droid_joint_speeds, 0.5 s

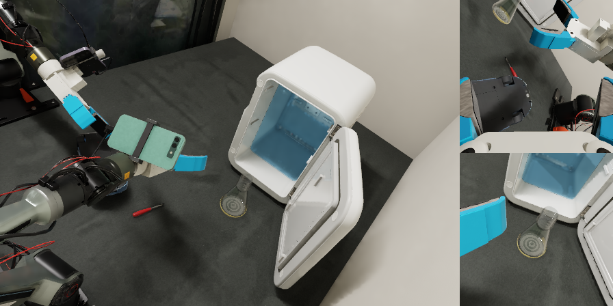R joints 14 52 -26 19 1 103, 322 -182 192, 79 38 -48, 55 -79 27, 157. L joints 4 66 -37 -9 -5 90, 176 -52 178, 38 -86 -34, -41 -49 77, 157. Camera 14 -653 786, 52 50 -69, 83 -50 27

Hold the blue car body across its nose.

[-0.02, -0.18, -0.04, 0.53, 0.49, -0.71, 0.00, 0.13, -0.02, -0.20, -0.11, 0.51, -0.52, 0.00]
